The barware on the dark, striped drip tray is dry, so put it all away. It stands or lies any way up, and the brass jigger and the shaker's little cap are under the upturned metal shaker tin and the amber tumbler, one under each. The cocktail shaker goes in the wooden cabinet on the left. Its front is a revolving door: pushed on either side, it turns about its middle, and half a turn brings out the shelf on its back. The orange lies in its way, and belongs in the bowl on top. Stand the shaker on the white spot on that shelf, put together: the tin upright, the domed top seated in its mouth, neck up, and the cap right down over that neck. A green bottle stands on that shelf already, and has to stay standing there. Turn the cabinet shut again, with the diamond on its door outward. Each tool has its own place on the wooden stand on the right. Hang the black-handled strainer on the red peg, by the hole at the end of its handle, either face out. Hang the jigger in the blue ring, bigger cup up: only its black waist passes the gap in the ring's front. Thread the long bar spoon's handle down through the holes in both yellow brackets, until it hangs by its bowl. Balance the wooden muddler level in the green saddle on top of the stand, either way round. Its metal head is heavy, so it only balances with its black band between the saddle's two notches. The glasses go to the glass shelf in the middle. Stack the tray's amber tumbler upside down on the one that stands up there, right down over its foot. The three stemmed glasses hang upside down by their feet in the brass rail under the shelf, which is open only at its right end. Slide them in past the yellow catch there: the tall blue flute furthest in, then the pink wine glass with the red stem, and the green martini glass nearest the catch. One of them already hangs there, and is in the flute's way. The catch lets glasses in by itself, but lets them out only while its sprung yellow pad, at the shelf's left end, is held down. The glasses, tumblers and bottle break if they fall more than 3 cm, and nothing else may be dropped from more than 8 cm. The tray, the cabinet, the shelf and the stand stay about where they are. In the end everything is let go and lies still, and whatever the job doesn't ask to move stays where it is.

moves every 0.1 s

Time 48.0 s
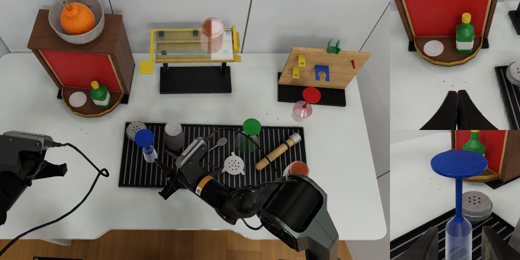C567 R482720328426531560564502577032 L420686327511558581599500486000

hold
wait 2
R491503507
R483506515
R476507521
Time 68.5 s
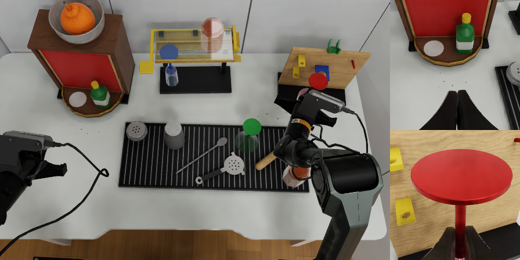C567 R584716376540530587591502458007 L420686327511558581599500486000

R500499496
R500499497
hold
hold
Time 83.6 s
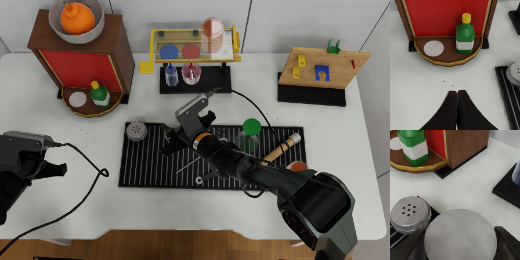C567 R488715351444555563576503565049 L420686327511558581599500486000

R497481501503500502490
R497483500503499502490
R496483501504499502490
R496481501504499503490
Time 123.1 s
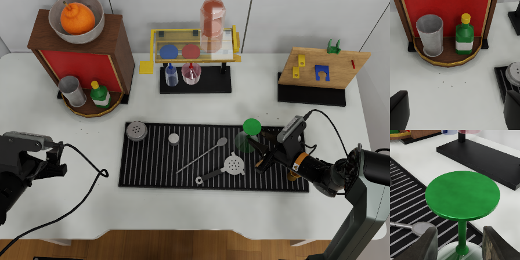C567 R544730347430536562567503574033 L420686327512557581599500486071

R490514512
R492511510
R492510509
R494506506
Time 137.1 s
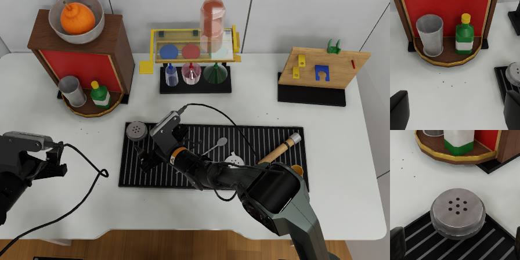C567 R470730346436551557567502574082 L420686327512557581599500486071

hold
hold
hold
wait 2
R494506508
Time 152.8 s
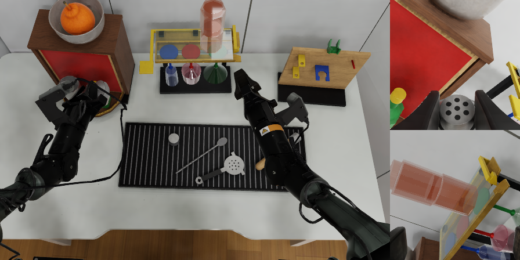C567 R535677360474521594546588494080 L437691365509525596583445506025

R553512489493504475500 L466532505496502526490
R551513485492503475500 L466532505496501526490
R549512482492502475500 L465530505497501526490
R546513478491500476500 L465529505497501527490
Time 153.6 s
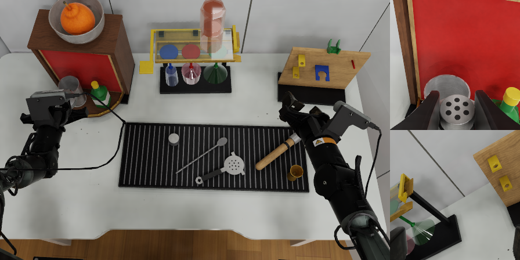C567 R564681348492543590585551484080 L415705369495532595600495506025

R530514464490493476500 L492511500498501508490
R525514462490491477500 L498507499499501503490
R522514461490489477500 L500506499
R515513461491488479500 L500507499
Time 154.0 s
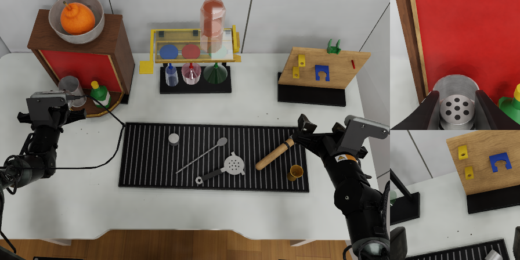C567 R573683336496552585596525489080 L414706369495531595600500505025

R510512461492487480500 L500508499
R505512465493487483500 L500507499
R502511469494488485500 L500504499
R499509481496492492500 L500502499
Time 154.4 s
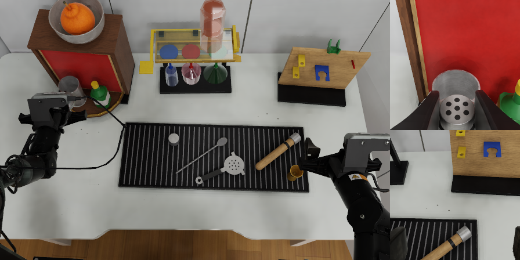C567 R576685326496558582600503503080 L414707369495532594600500505025

R498507490497496497500
R498506496
R498505497
R499504498
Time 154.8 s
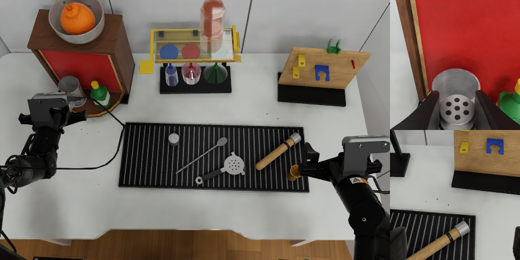C567 R576685324495559581600501505080 L414707369495533594600500505025

R499504498
R499504498
R499503499
R500502499
hold
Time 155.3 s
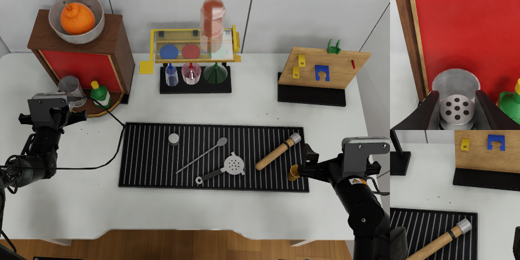C567 R576686324495559580600503505080 L414707369495533594600500505025

hold
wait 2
L499499512
L499498524
L499496532
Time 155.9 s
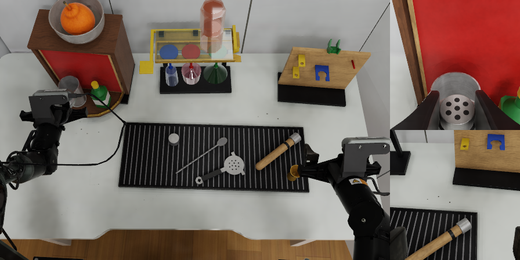C567 R576686324495559580600503505080 L414708373496533594600500505025

L499495531
L499496526
L499498518
L499498516
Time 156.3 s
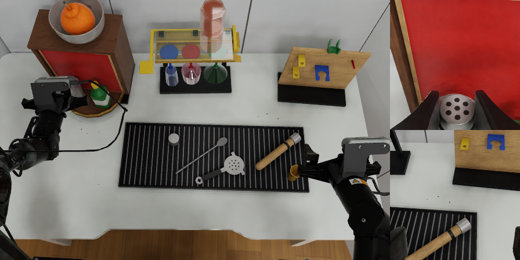C567 R576686324495559580600502505080 L414708380496533594600500505025

L499498514
L499498514
L499498513
L499498511
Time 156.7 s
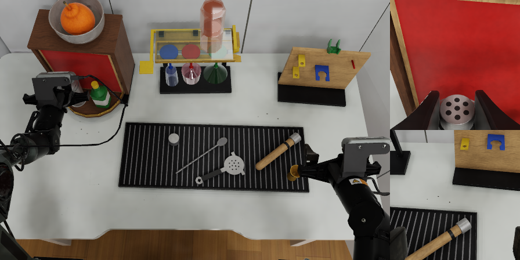C567 R576686324495559580600502505080 L413708383496533594600500505025

L499500509
L499503507
L499503506
L499499505
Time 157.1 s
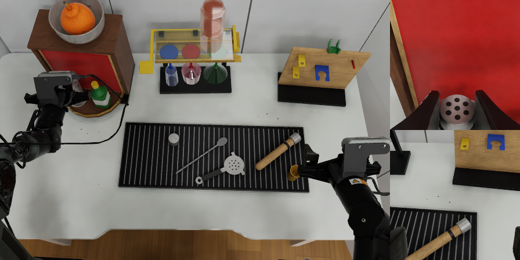C567 R576686324495559580600502505080 L413710384496534594600500505025

L499496504
L499496504
L499496504
L499496504
L500496503
L500497502
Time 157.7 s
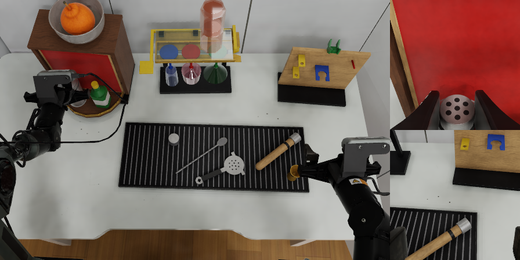C567 R576686324495559580600503505080 L413710385495533594600500505025

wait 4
L501502500
L500503500
L500504500
L500504500
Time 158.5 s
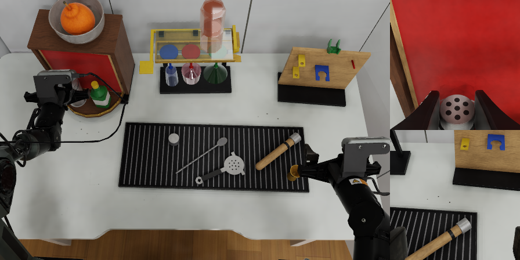C567 R576686324495559580600503505080 L413710386495533594600500505025

L500504500
L500504500
L500504500
L500504500
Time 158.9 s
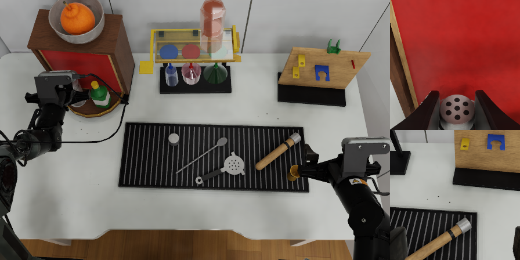C567 R576686324495559580600503505080 L413711386495534594600500505025

L500504500
L500504501
L500503501
L500502500
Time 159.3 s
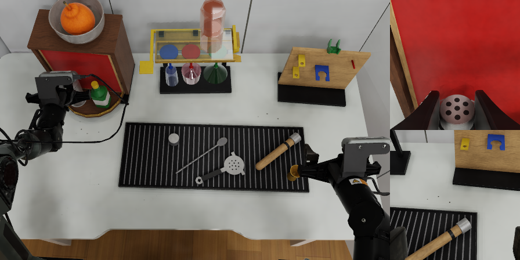C567 R576686324495559580600503505080 L413712386495533594600500505025

hold
hold
hold
hold
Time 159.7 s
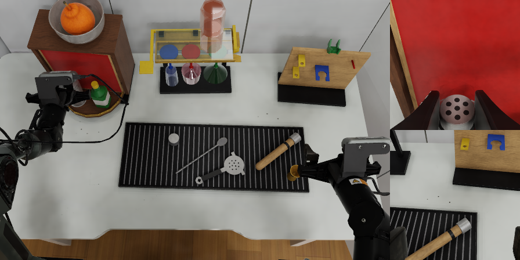C567 R576686324495559580600503505080 L413712386495533594600500505025

hold
hold
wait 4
L501501499499500500520
L501501499499500500520
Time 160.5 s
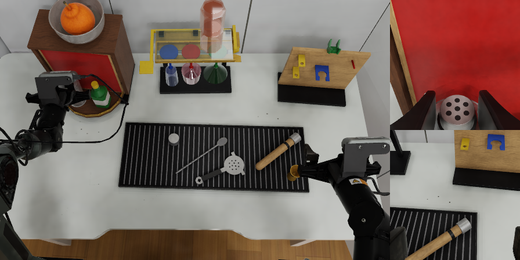C567 R576686324495559580600503505080 L413712386495532594600500505037

L500501499499500500513
hold
hold
hold
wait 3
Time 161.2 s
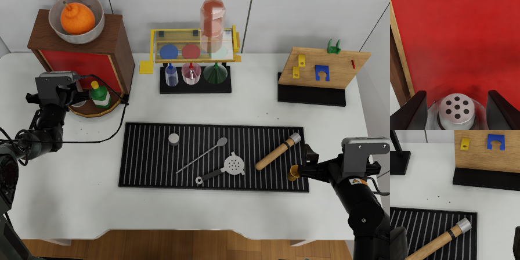C567 R576686324495559580600503505080 L413712386495533594600500505044

hold
hold
hold
L501492488
L502485477
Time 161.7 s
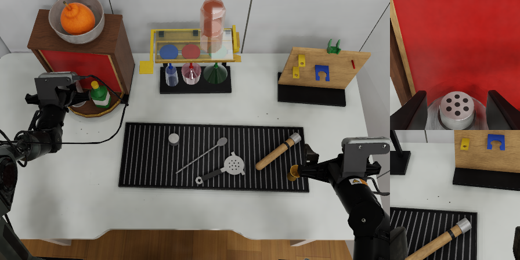C567 R576686324495559580600503505080 L413711384495533594600500505044

L507484468500501500500
L513486465500503501500
L531502467498508501509
L546515469497513502509
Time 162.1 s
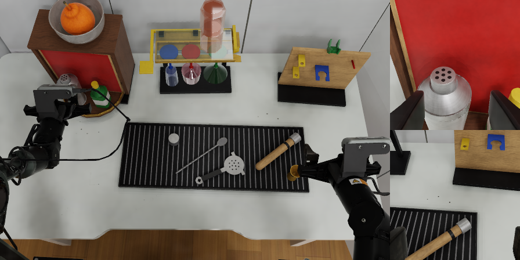C567 R576686324495559580600503505080 L418709373499535594600500501050

L556522471496516502505
L560523471497518502500
L562524471497519502500
L562525471497519501500
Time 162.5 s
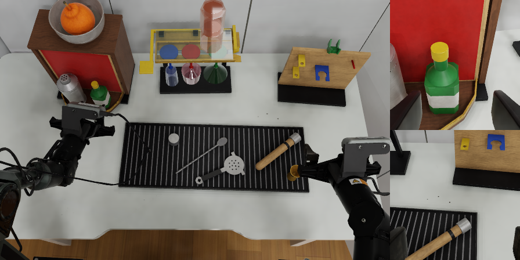C567 R576686324495559580600503505080 L437716363516540590598502481052

L562528470496518501500
L561528470496518501500
L560528469496517501500
L559528469496517501500
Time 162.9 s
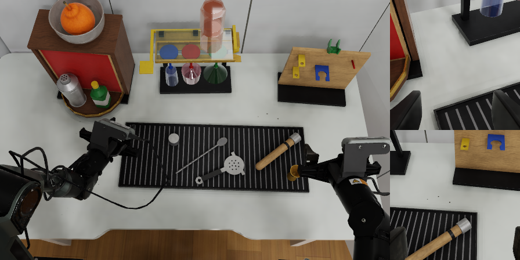C567 R576686324495559580600503505080 L458724354534544583592502461052

L560528469496517501500
L559528469495517501500
L552524473496515501500
L546519479497513500500
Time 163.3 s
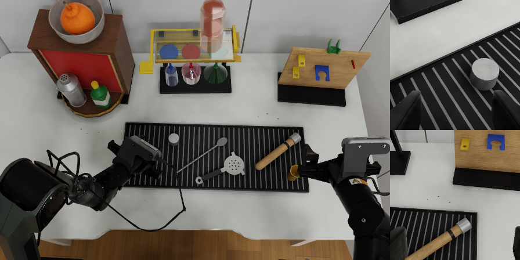C567 R576686324495559580600503505080 L476733343548550572583501444052

L530511489499508499500
L517505496500504499500
L508502500
L505500501
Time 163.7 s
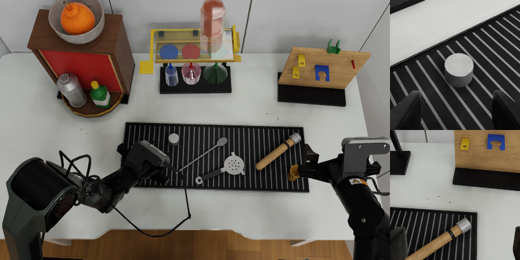C567 R576686324495559580600503505080 L480735341551551569581501441052

L505500502
L505500502
L504500501
L503500500
hold
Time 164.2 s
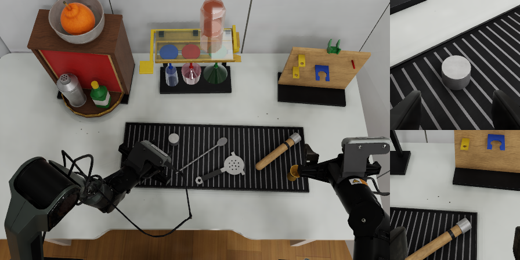C567 R576686324495559580600503505080 L481735341551550569580500440052

hold
hold
hold
L505505509
L512511517
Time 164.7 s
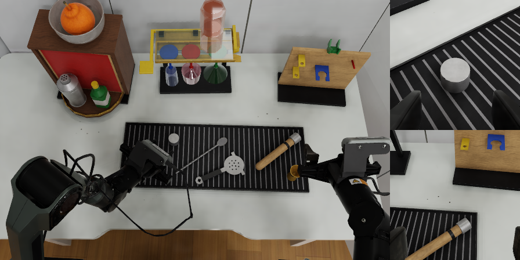C567 R576686324495559580600503505080 L483736343552550570580500440052

L516515522
L515517523
L511516518
L508513513
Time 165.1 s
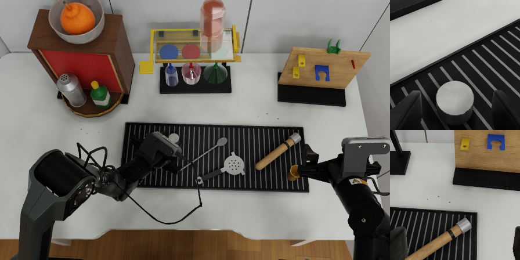C567 R576686324495559580600503505080 L488740350552549570580500440052

L506511510
L505510510
L503508506
L500506503
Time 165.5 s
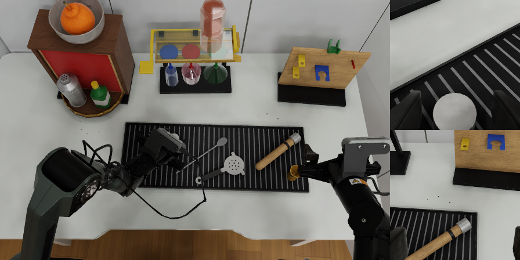C567 R576686324495559580600503505080 L490742353552549570580500440052

L498504500
L497503500
L497503500499499501494
L497503500499499501494
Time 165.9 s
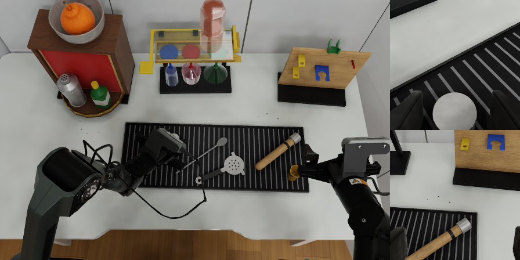C567 R576686324495559580600503505080 L490742353552549570580500440049

L497503500499499500488
L498502500499500500488
L499501500499500500488
L499501500500500500488
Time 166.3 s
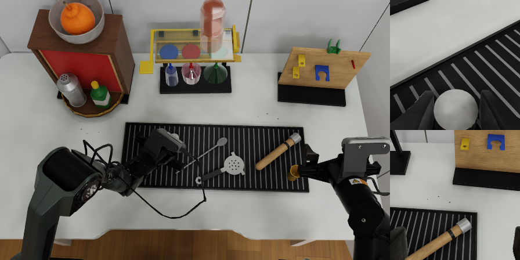C567 R576686324495559580600503505080 L490743353552550570580500441033

L500500500500500500488
L500500500500500500488
L500500500500500500494
L500500500500500500494
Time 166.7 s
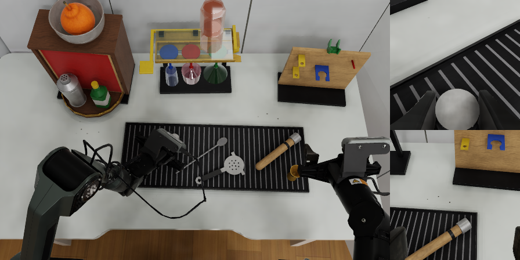C567 R576686324495559580600503505080 L490743353552550570580500441031

L500489500500500500494
L500479499501500500504
L500469499
L499464499
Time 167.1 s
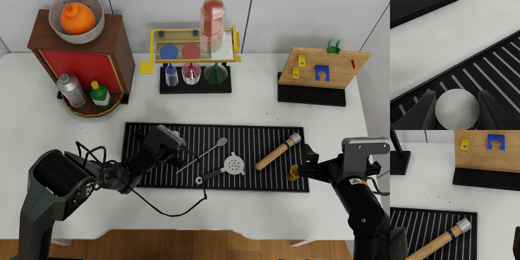C567 R576686324495559580600503505080 L490737354552549570580500441031

L498467498
L498471497
L498482497
L498491497
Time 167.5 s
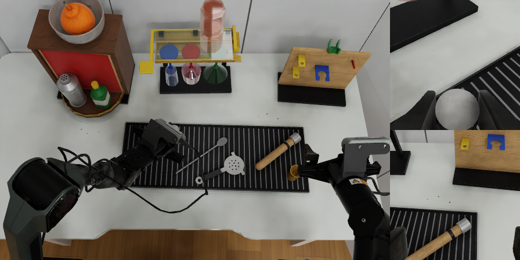C567 R576686324495559580600503505080 L490729354552549570580500441031

L498497497
L498498497
L498497498
L499498498
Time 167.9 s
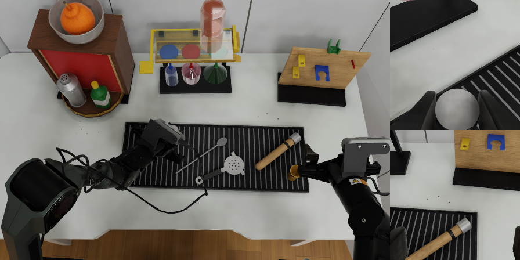C567 R576686324495559580600503505080 L490728353552550570580500441031

hold
hold
hold
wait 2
L485495505499496500500
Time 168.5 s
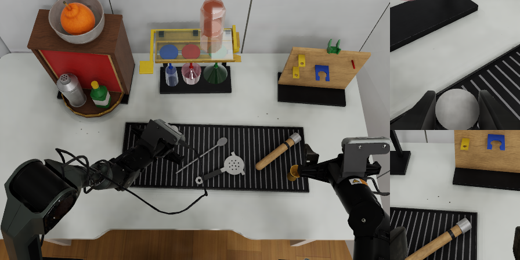C567 R576686324495559580600503505080 L490728353551550570580500441031

L468490511499492500500
L451486517500487500500
L440484521500484500500
L436483521500483500500
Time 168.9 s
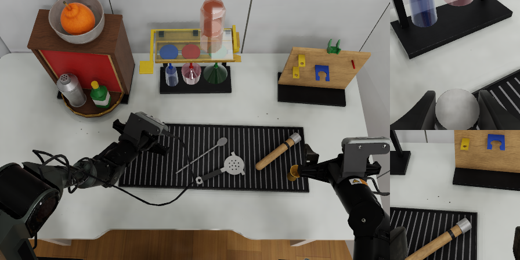C567 R576686324495559580600503505080 L475723358542549576588500452031

L435483520499483500500
L436483520499483500500
L436483520499483500500
L436483520499484500500
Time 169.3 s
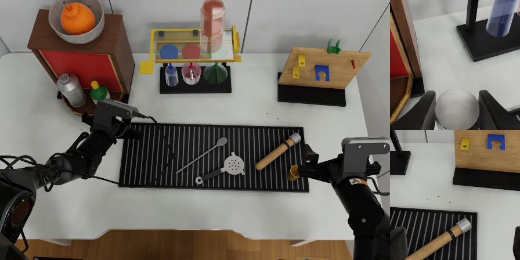C567 R576686324495559580600503505080 L454717364527550583595500469031

L436482519500484500500
L436481520500484500500
L438478522501484501500
L438476524501484500500
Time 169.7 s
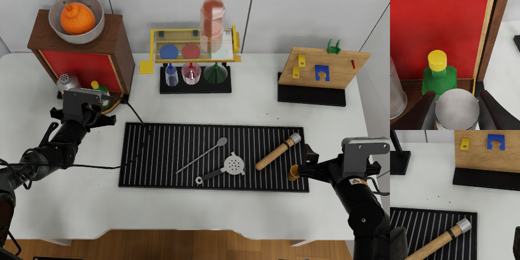C567 R576686324495559580600503505080 L433712369511551585599500487031

L437476523501483500500
L444479520501485500500
L451482518501487500500
L469487512501492500500
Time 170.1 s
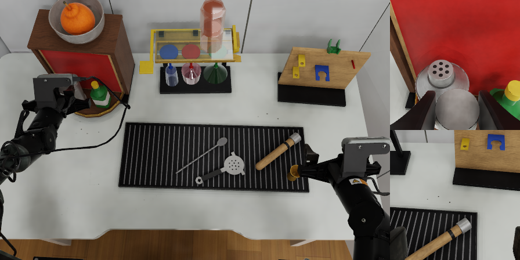C567 R576686324495559580600503505080 L416706374497551586600500504031

L484491508501496500500
L494495505
L497495505
L497494505
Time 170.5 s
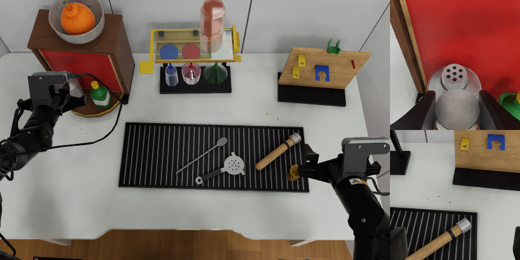C567 R576686324495559580600503505080 L414706375495551586600500505031

L497494505
L497496504
L498498502
hold
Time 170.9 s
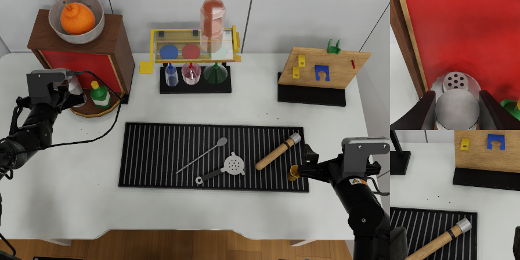C567 R576686324495559580600503505080 L414705376495550586600500506031

hold
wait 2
L500500509
L500500516
L499500520
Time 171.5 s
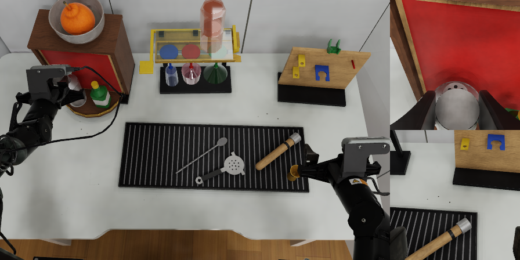C567 R576686324495559580600503505080 L413703379495549587600500506031

L499503513
L499505510
L499506509
L499506510
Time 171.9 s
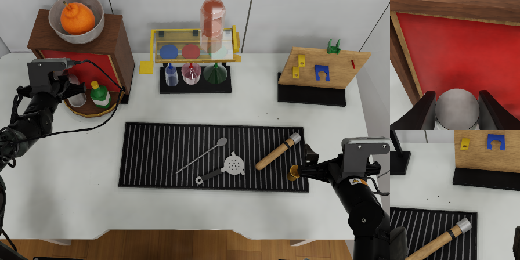C567 R576686324495559580600503505080 L413703383495549587600500505031

L499506509
L500505507
L500508504
L500510503
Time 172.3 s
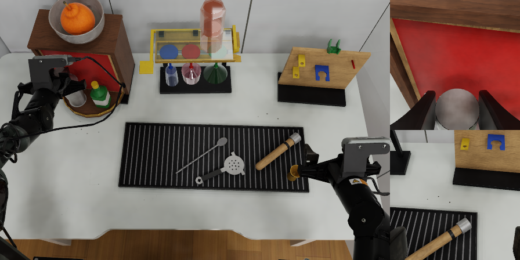C567 R576686324495559580600503505080 L413705385495550587600500505031

L500510501
L500507501
L500503501
hold
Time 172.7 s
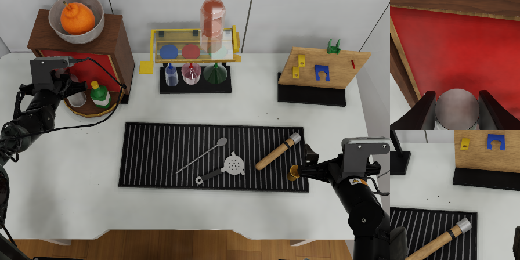C567 R576686324495559580600503505080 L413706385495551586600500505031

hold
hold
hold
hold
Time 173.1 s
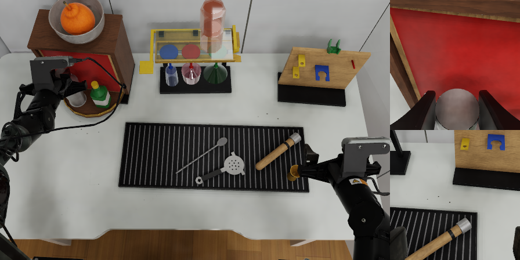C567 R576686324495559580600503505080 L413706386495550586600500506031

hold
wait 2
L500502500
L500503500
L500504500
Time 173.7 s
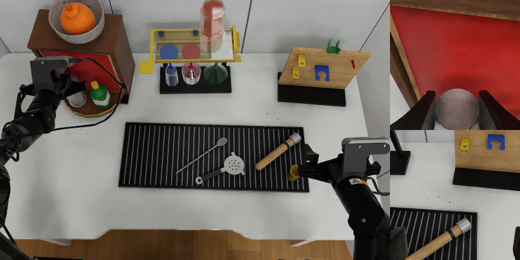C567 R576686324495559580600503505080 L413707386495550586600500506031

L500504499
L500503499
L500504499
L500505499
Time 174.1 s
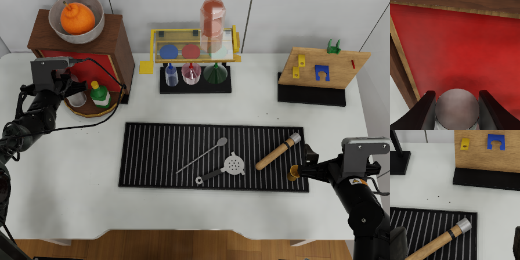C567 R576686324495559580600503505080 L413707386495550587600500506031

L500505499
L500505499
L500505499
L500504498
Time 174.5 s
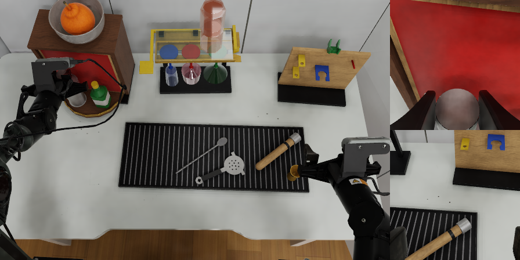C567 R576686324495559580600503505080 L413708386495550587600500506031

L500503498
L500502498
L500502499
L500502499
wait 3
L500502499
L500503500
L500504500
